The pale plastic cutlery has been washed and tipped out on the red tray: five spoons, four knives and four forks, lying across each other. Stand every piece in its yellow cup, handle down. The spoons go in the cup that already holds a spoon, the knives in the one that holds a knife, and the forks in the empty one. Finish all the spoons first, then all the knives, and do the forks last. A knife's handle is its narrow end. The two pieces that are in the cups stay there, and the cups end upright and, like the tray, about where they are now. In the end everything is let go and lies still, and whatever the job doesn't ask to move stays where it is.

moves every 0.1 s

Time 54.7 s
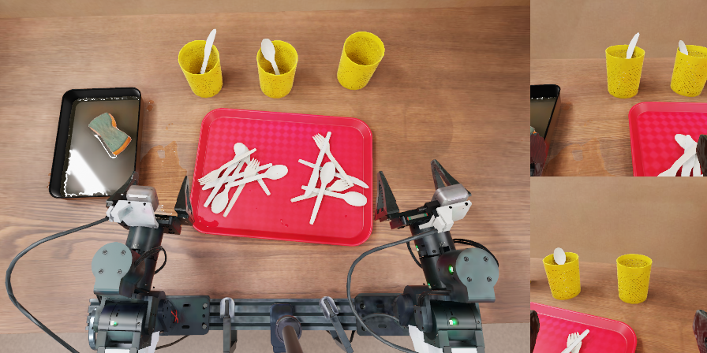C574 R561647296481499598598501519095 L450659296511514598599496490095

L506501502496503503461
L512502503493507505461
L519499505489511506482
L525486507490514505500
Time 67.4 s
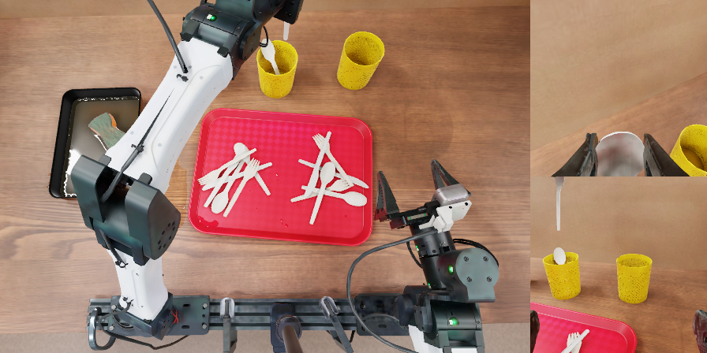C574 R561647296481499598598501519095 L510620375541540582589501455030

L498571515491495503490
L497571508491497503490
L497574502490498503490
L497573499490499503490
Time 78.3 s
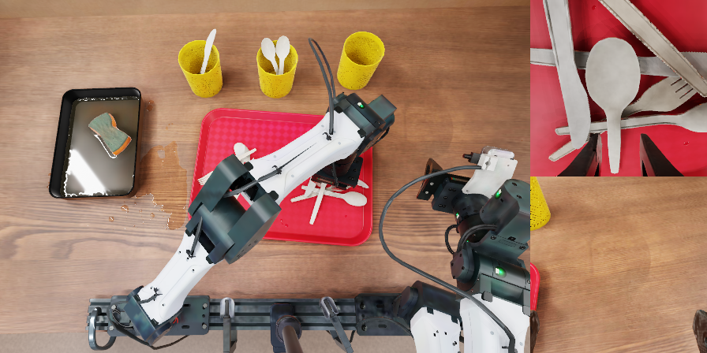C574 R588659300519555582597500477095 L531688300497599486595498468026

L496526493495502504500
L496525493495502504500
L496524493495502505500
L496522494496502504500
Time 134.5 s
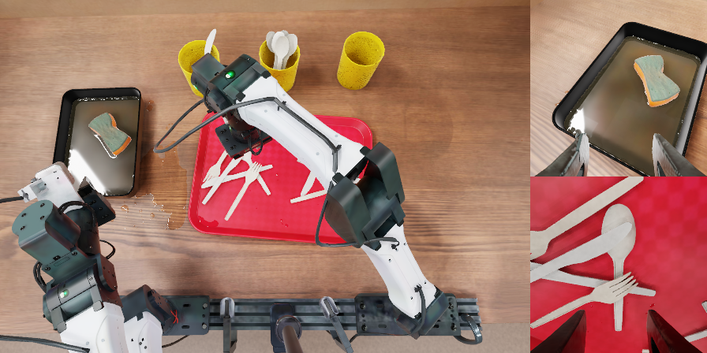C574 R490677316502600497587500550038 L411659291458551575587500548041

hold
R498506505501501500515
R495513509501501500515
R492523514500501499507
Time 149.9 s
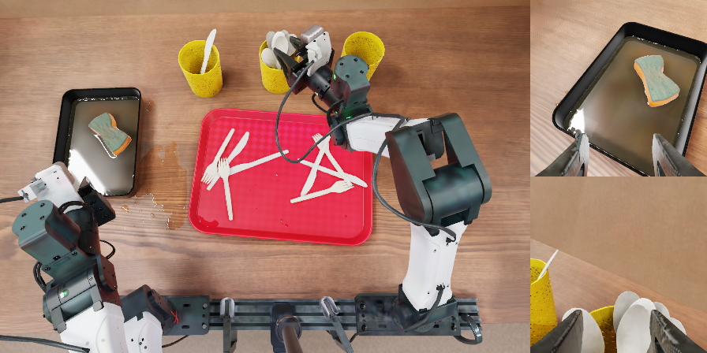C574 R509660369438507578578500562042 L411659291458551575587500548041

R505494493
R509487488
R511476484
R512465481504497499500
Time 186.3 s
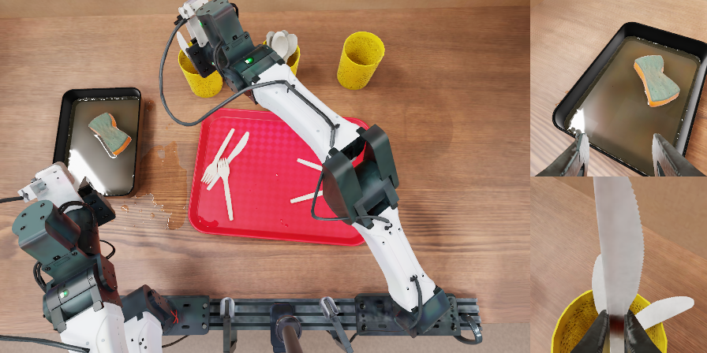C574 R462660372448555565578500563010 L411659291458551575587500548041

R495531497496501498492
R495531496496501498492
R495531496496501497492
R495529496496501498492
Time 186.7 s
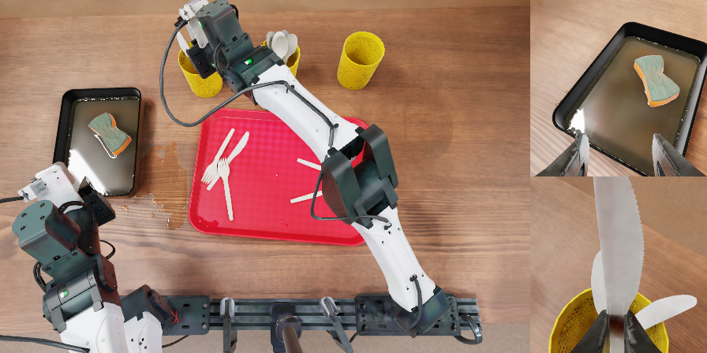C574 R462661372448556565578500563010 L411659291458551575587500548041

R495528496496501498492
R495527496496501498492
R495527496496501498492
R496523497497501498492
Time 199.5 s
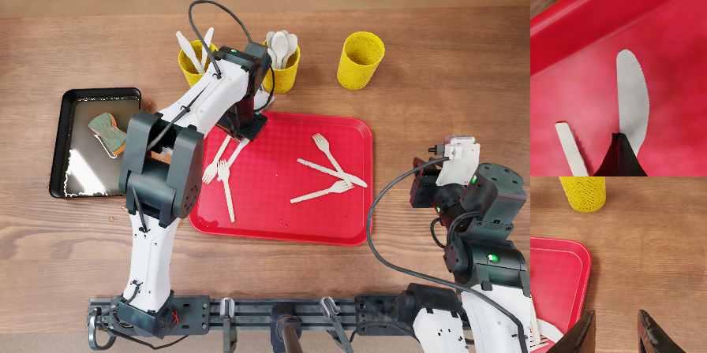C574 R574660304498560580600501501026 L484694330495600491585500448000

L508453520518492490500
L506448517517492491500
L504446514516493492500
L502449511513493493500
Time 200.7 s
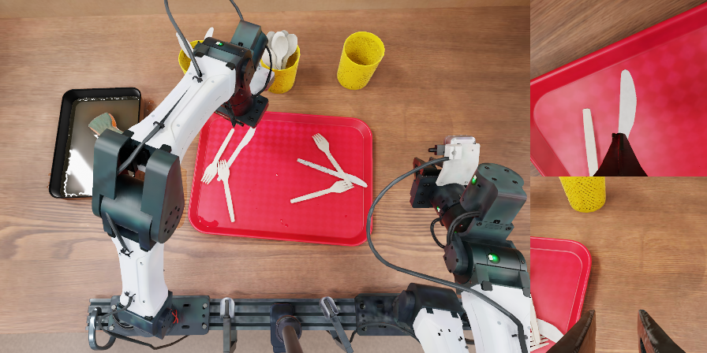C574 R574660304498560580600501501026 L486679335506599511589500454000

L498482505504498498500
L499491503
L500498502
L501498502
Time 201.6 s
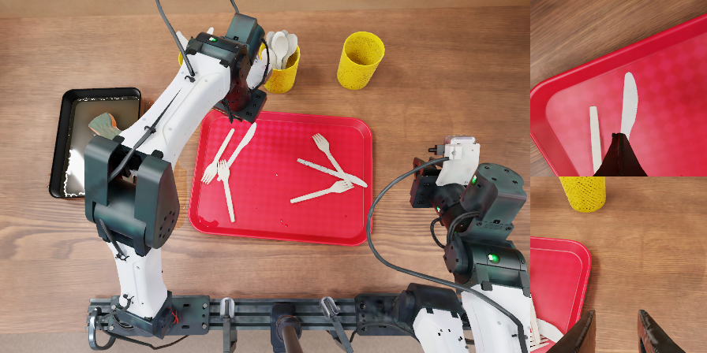C574 R574660304498560580600501501026 L486675336507599514589500455000

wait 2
L497507494498501501531
L495513488496502502531
L491522478493504504518
L488530469490505505500
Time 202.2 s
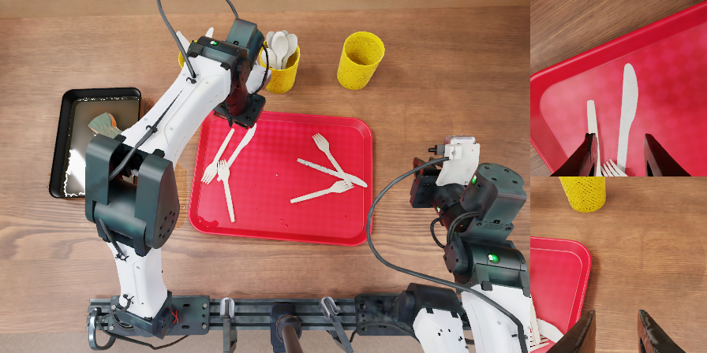C574 R574660304498560580600501501026 L485679333505599509589500455031

L488531467490506505500
L489529468492507505500
L491526474494507504500
L492526479495506504500
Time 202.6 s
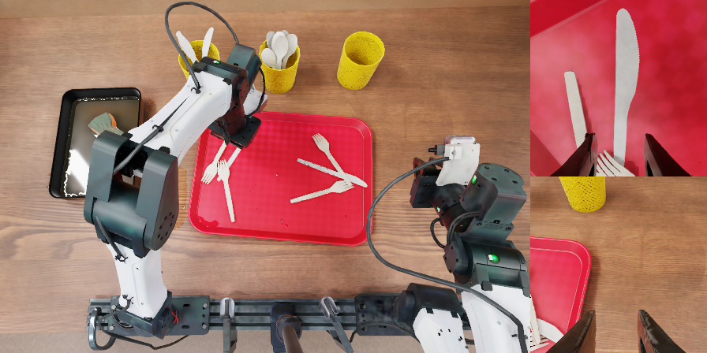C574 R574660304498560580600501501026 L482687325502600501588499452031

L495523485497505503500
L496524488498504503500
L496523489498504503500
L495523488497504503500
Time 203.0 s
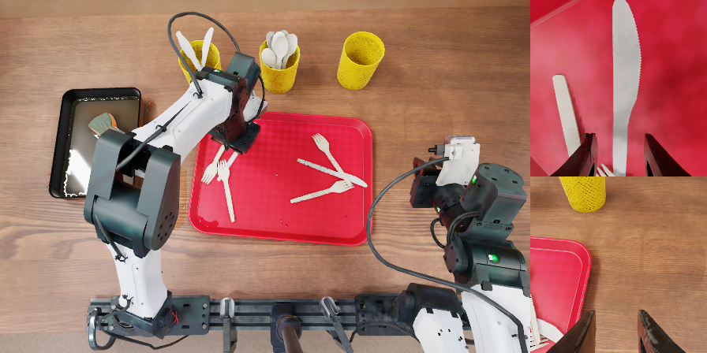C574 R574660304498560580600501501026 L482692324502600501587499451031

L495522488497503503500
L495522488497503503500
L495520488496503503500
L495518488496503503500
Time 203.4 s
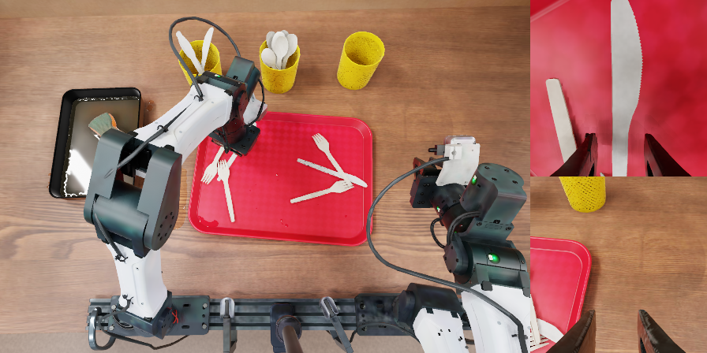C574 R574660304498560580600501501026 L481694324502600502587499450031

L495517488496503503500
L496517488496503503500
L496516488496503503500
L496516489496503503500
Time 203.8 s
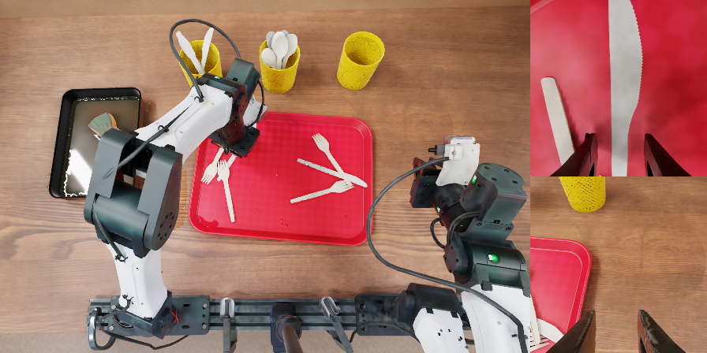C574 R574660304498560580600501501026 L481695323502600501586499450031

L496513491497502503500
L497510494498502503500
L498507496
L498507496
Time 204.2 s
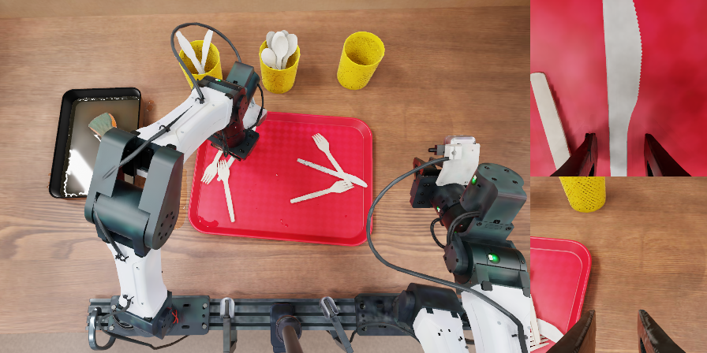C574 R574660304498560580600501501026 L481696322501600500586499449031

L498507496
L498507496
L498507496498500501470
L498507496498500501470
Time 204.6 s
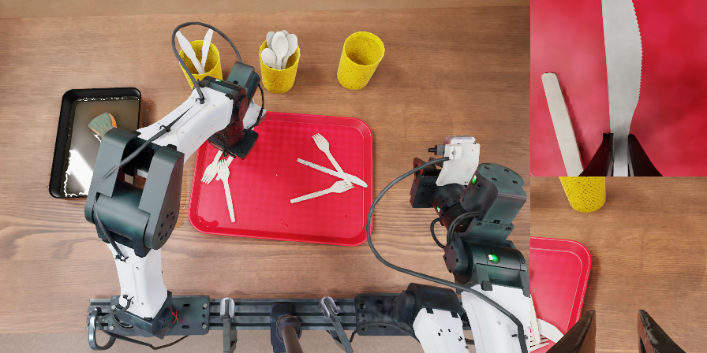C574 R574660304498560580600501501026 L480696323498600502586502448010

L501506494497500499490
L501506493496500499492
L502506494496500499492
L502506494497500499492
L502506494490500503492
L502505494483500507492
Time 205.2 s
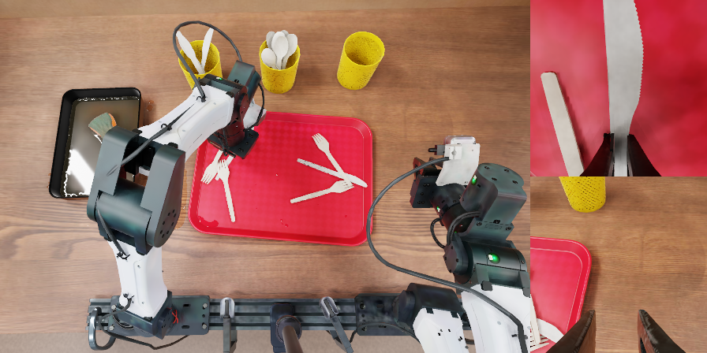C574 R574660304498560580600501501026 L479696323497600500586502448010

L503505497480499509492
L503506498480499511492
L503505498480500512492
L503505499481500513492
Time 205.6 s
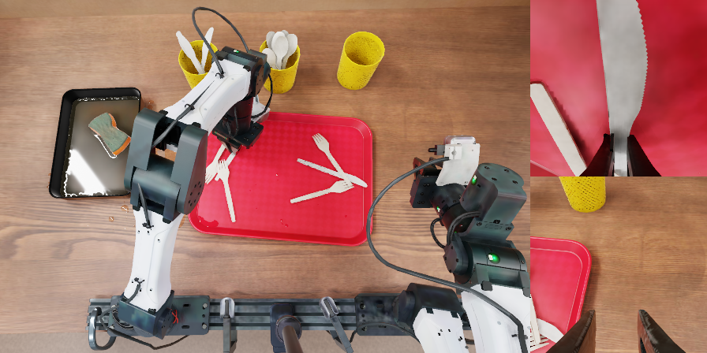C574 R574660304498560580600501501026 L479695323485595473585499448010

L505503504491499507492
L507500509500499501492
L509495512508499496492
L510489516513499493492
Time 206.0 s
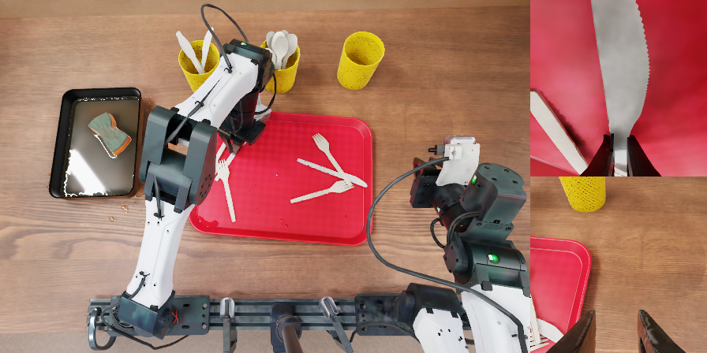C574 R574660304498560580600501501026 L479695323481593467585499447010

L512484517517498491492
L514480520519498489492
L516475525520497488492
L516471526520496487492
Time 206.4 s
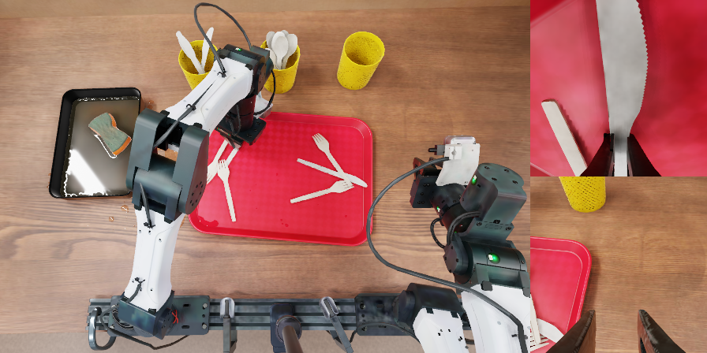C574 R574660304498560580600501501026 L482695326488598482585501448010

L515465525520494487492
L513461524520493488492
L510454518518492489492
L506448513516491490492
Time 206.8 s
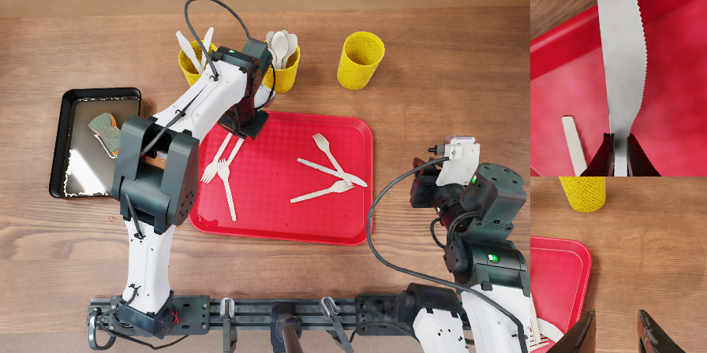C574 R574660304498560580600501501026 L485691331497600497587501450009

L504446511515492491492
L504447513514492492492
L503457511511494494492
L502466509509495495492
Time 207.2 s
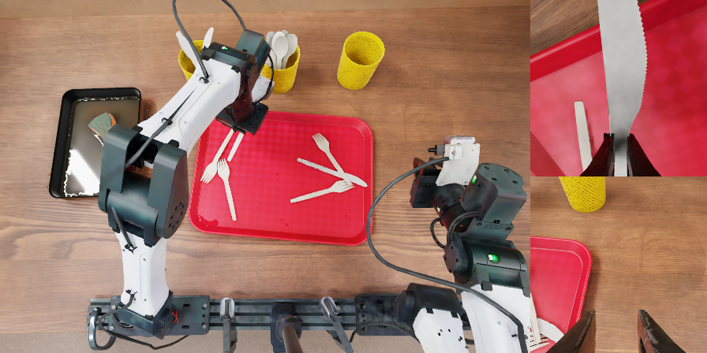C574 R574660304498560580600501501026 L486684332501600504588501453009

L501470508508495495492
L501470508508496495492
L501470508507496495492
L501469509508496495492
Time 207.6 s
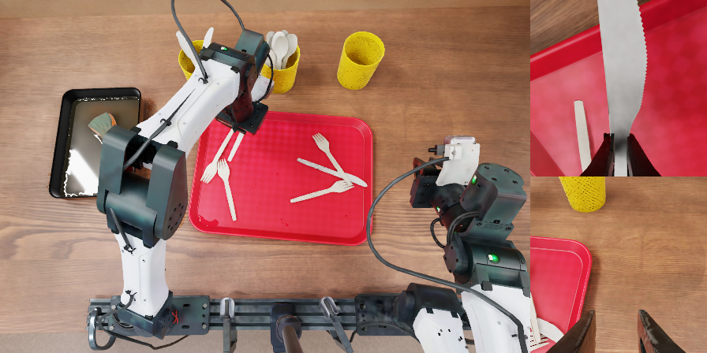C574 R574660304498560580600501501026 L486683332502600505589500454009

L501472509507496496492
L501480507505497497492
L501489505503499499492
L501495504
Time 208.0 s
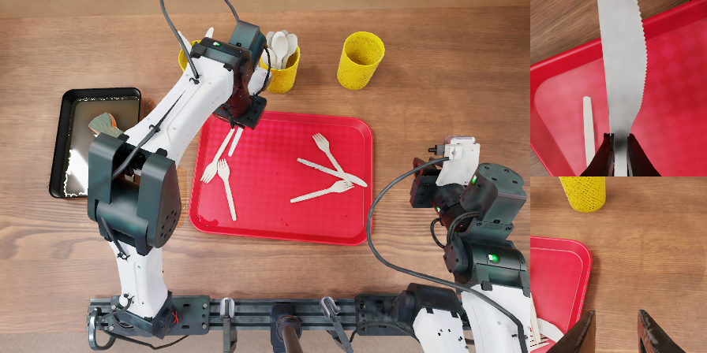C574 R574660304498560580600501501026 L486678333505599510590500457009

L501496504
L501497503
hold
hold
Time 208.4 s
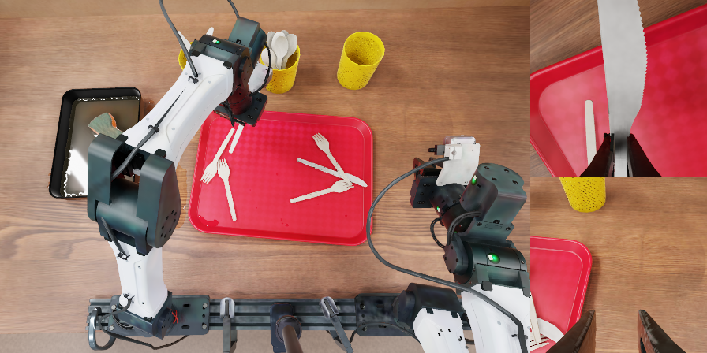C574 R574660304498560580600501501026 L486677334505599511590500457009

L499502499
L500502499
L499502499
L500502499
L499502499
hold
L500502499
L500502499
L497496504502499499492
L495490509504498498492
L490480518508496496492
L487469526512495495492
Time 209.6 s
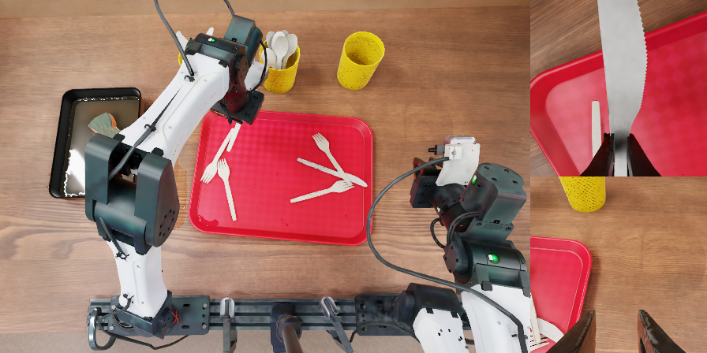C574 R574660304498560580600501501026 L484676336506599513591500459009

L486459532515494494492
L487454533517494494492
L487454532517495494492
L486456531516494495492
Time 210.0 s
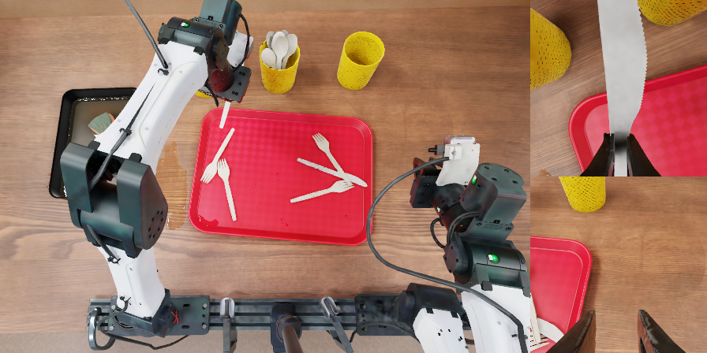C574 R574660304498560580600501501026 L480666345509596527594501465009

L486457531516494495492
L486457531516494495492
L485456530517494495492
L485454530517493495492
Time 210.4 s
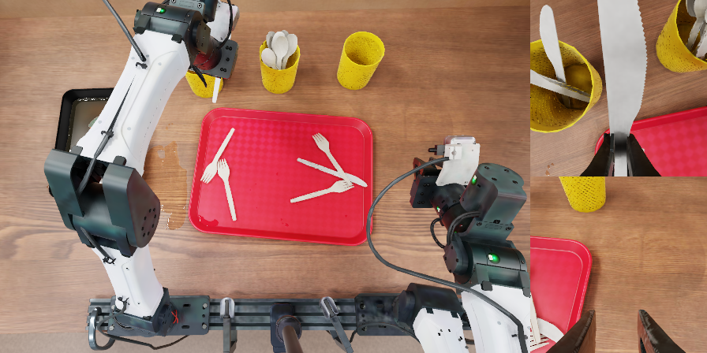C574 R574660304498560580600501501026 L475655356511589543596502471009

L484455530517493495492
L484456531517493495492
L482464533518492496492
L480471535518491496492
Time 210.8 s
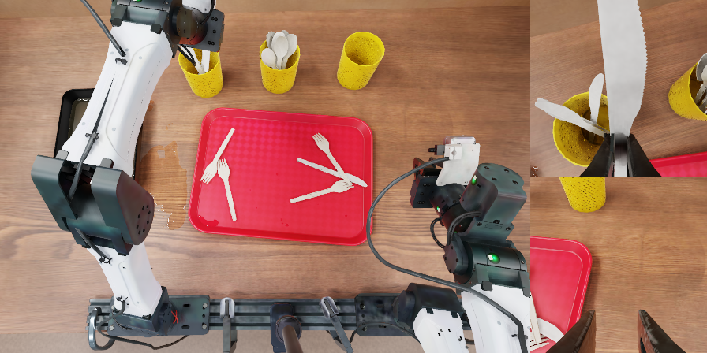C574 R574660304499560580600501501026 L470643367512579561598502478009

L480485532515492497492
L479497529511493498492
L483515520505495499492
L487531513500497499492
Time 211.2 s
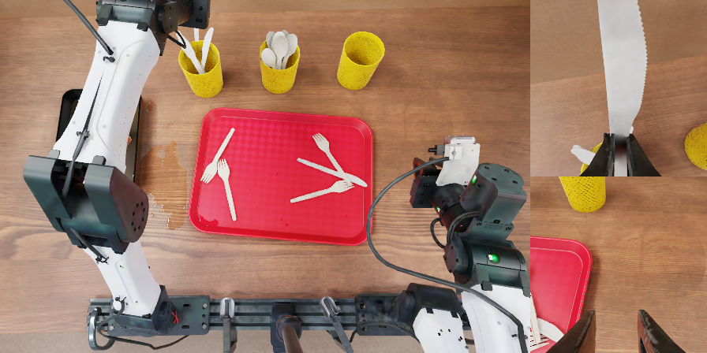C574 R574660304499560580600501501026 L465636376510567574599502484009

L493546504495499500492
L496551499494499500492
L497553496495499500492
L497552493495499500492
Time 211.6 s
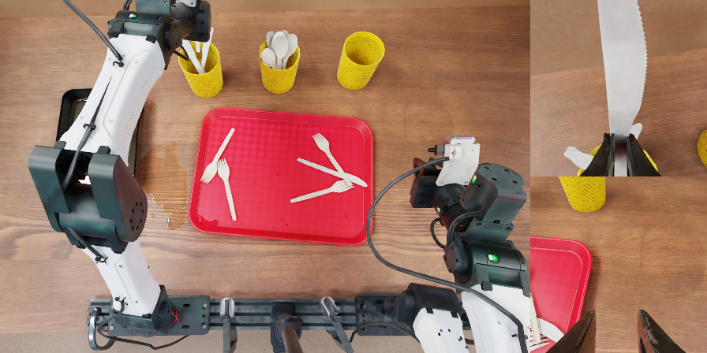C574 R574660304499560580600501501026 L463649377509568573599502486009

L497547491496500500492
L497541491
L497527492
L497523492
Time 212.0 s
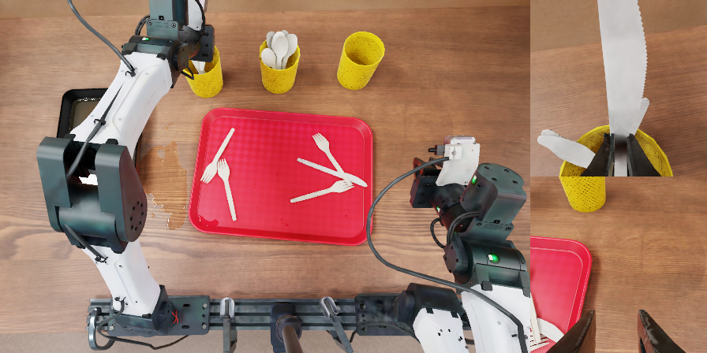C574 R574660304499560580600501501026 L463660376509569572599502486009

L497519494
L497521492
L497515493
L497512494
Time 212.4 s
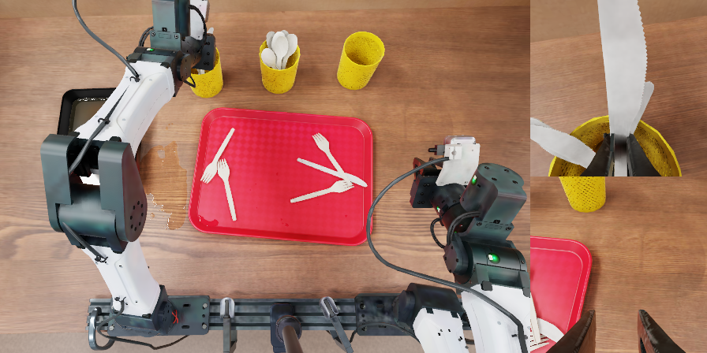C574 R574660304499560580600501501026 L463665375509569571599502486009

L497511495
L498513494
L498513494
L498512495
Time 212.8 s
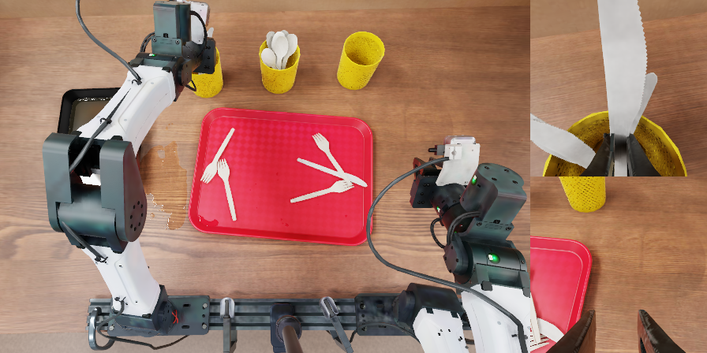C574 R574660304499560580600501501026 L463668374509569572599502486009

L498513495
L498512495
L498511495
L498509495
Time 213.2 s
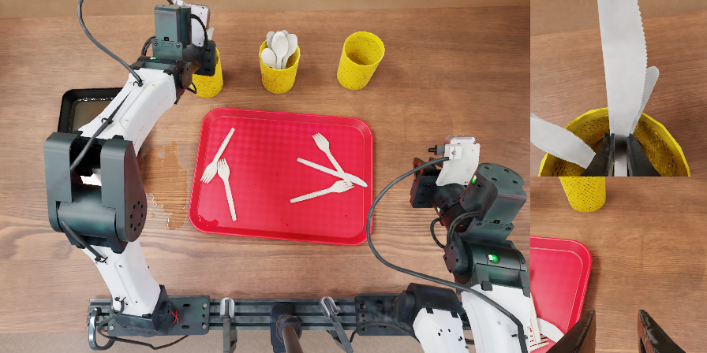C574 R574660304499560580600501501026 L463669374509569572599502486009

L498509496
L498508496
L498507496
L499506496
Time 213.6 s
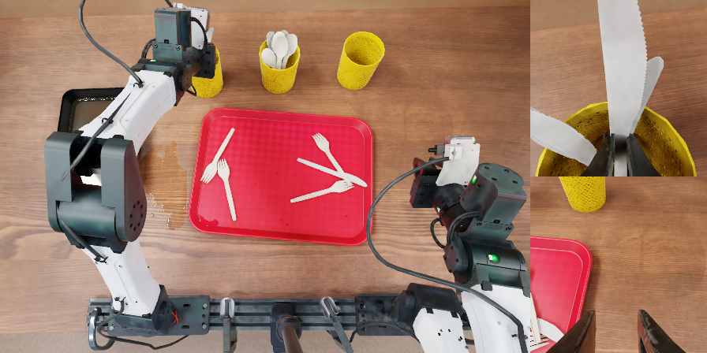C574 R574660304499560580600501501026 L462671373508570571599502486009

L500503498
hold
L501499500500500500518
L500499500500500500518
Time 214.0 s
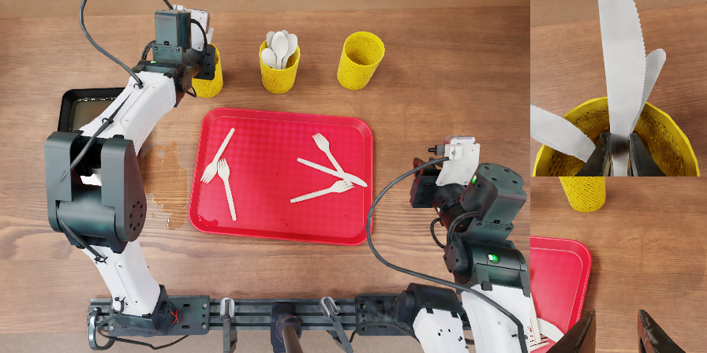C574 R574660304499560580600501501026 L462671373509570571599502486020

L500499500500500500513
hold
hold
hold
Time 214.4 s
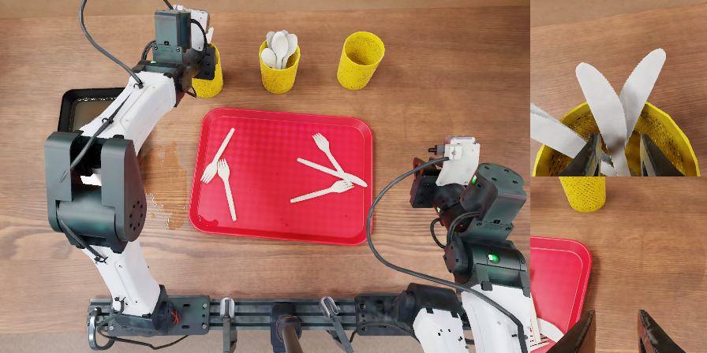C574 R574660304499560580600501501026 L462671373509570571599502486026

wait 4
R508499498501504500500 L500494497
R517499496502508500500 L500489495
R527500493503513500500 L499481491
R533502490503516500500 L499475488
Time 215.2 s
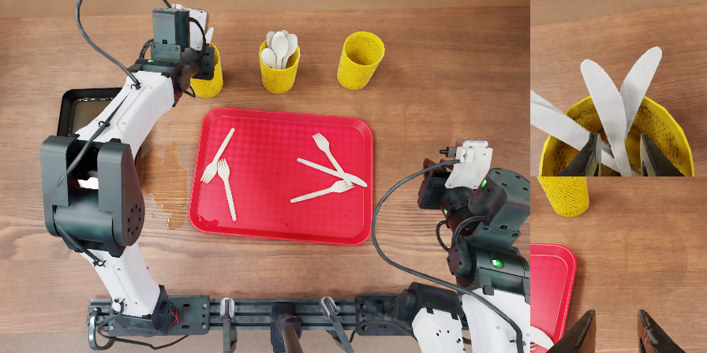C574 R580659302506558581600500492026 L462669371509570571599502486026

R537502489503519500500 L501471485501501500500
R540501489504521500500 L503471482500502500500
R540501489504521500500 L511475480497507500509
R540502488503521500500 L519479478495512501509
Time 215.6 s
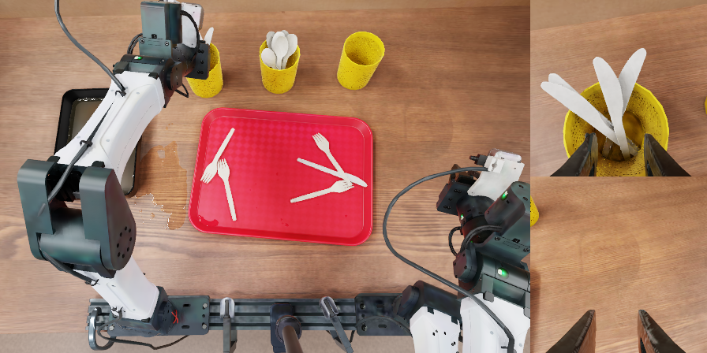C574 R591659299522555580596500474026 L461660365509571569599502485031

R536502489503519500500 L529481479494518502500
R531502490503517500500 L538477482496523502500
R519502493501511501500 L546472483498527502500
R510502496501506501500 L548470482498529502500
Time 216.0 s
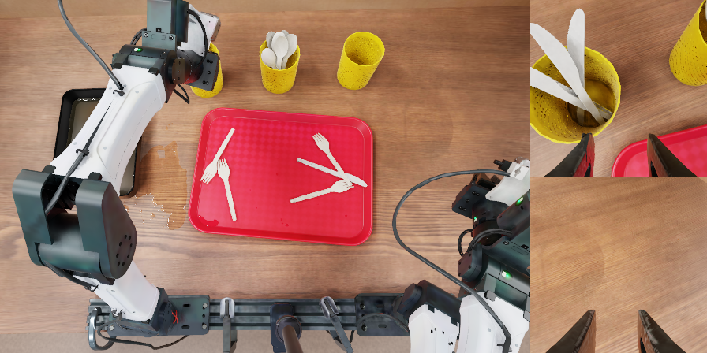C574 R602659296537553577590499457026 L470659355520582554594500465035

R504501498501503501500 L547472482498529503500
R503501499 L547474482498529503500
R502502499 L547481482498529504500
R501502500 L547488482497529505500
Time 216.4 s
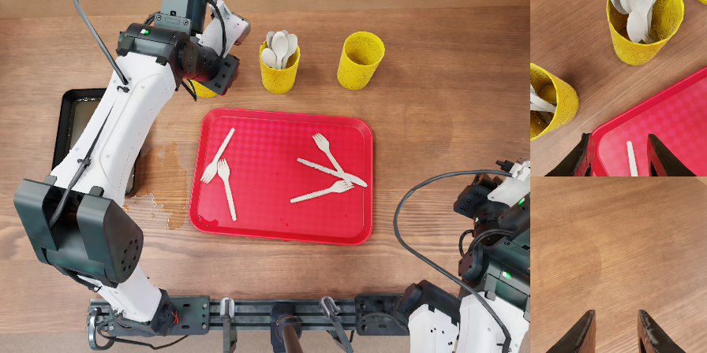C574 R602659296538552576590500456026 L482650346530586542581500441035

L546499482495529506500
L545508482494529507500
L544514482495528507500
L544516481495528508500
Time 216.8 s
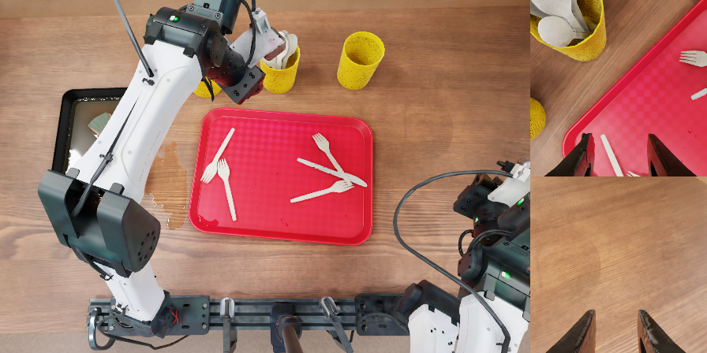C574 R603659295538552576589501455026 L493650338533591526562500422035

L544518480496528508500
L543520481496528508500
L541523480497527509500
L540525481497527509500
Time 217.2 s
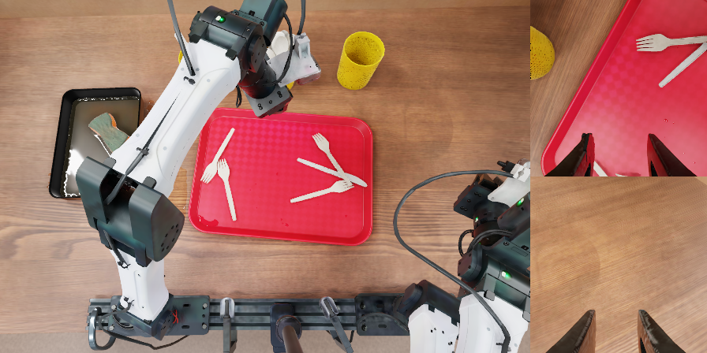C574 R603659295539552576589501454026 L504654332531594513542499409035

L528520488499519507500
L527521489500519508500
L528523486499520509500
L525521489499517508500
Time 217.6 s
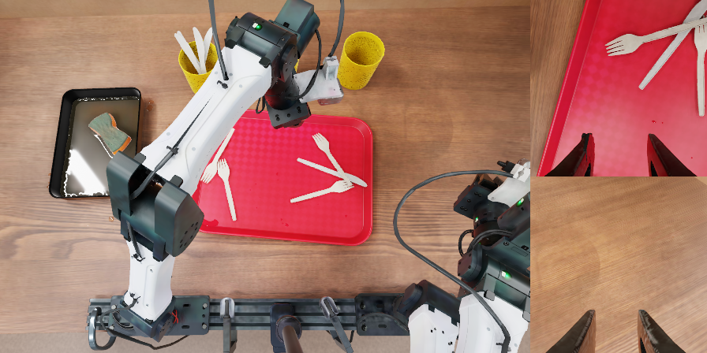C574 R603659295539552576589501454026 L514658325526596505521499402035

L528525487499518508500
L528526486500519509500
L523522490500516507500
L526526486500518508500
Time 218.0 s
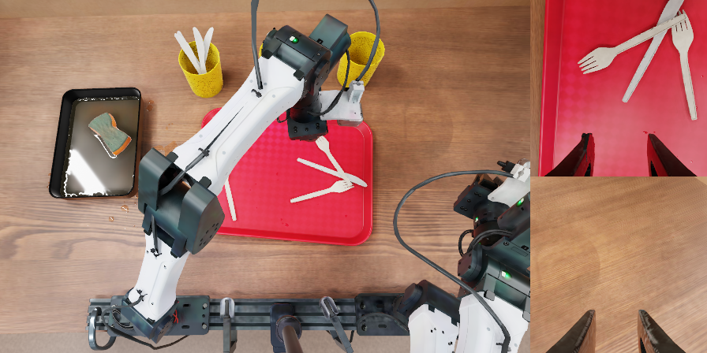C574 R603659295539552576589501454026 L521663320520598500505499400035

L527528485501519509500
L523524488501516508500
L525527485501518509500
L525527486501518509500
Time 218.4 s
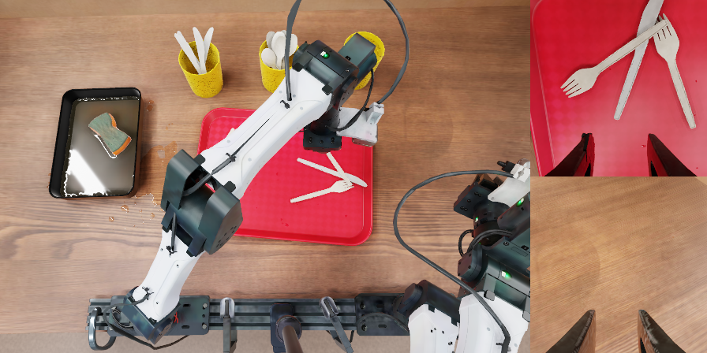C574 R603659295539552576589501454026 L528668316514599499489500401035

L522524489501515508500
L521525488501515508500
L519524490502514507500
L518523490502513507500
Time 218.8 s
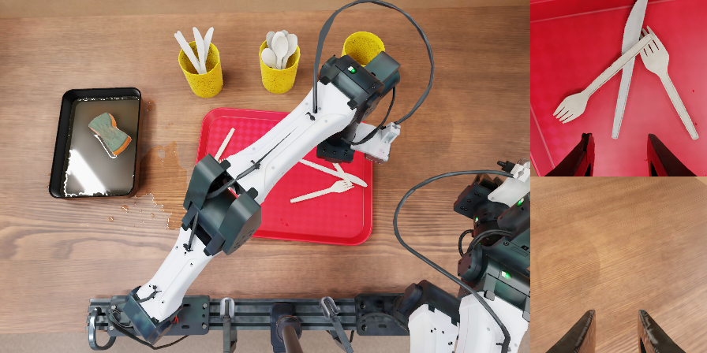C574 R603659295539552576589501454026 L534672312508600499476500403035

L516522490501512507500
L514521492501510506500
L512519494501509505500
L510518494501508505500
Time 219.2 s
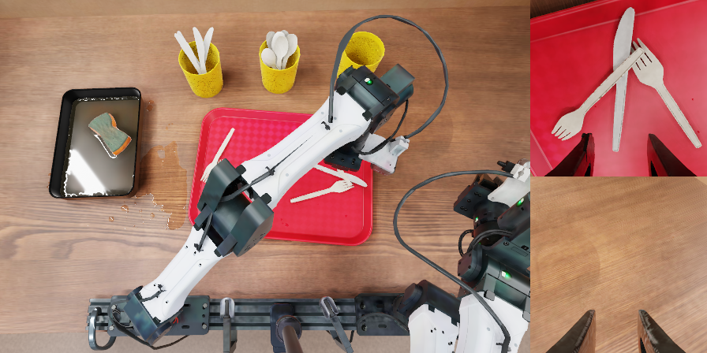C574 R603659295539552576589501454026 L537675310504600499468501405035

L510518494500508505500
L510518493500508505500
L511519493500508504500
L509517494500506504500
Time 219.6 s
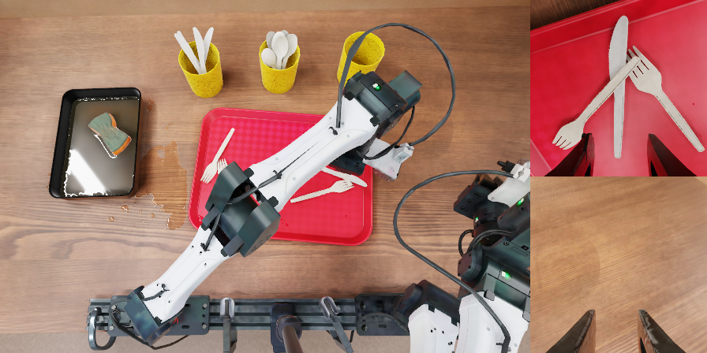C574 R603659295539552576589501454026 L539676309502600500463500407035

L507515495500505504500
L505514496500504503500
L505514497500503503500
L504514496499503503500
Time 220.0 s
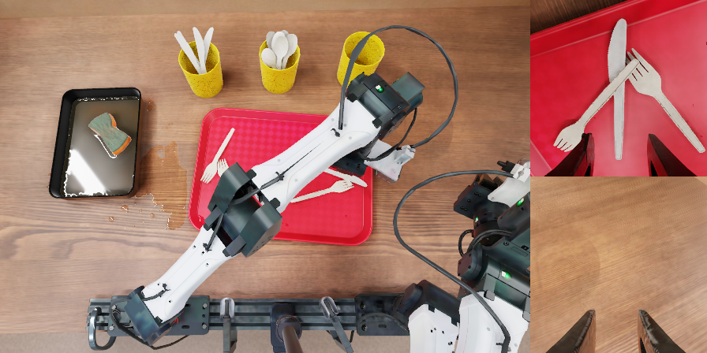C574 R603659295539552576589501454026 L540677309501600500462500407035

L504514496499503503500
L504512497500503503500
L502507498
hold
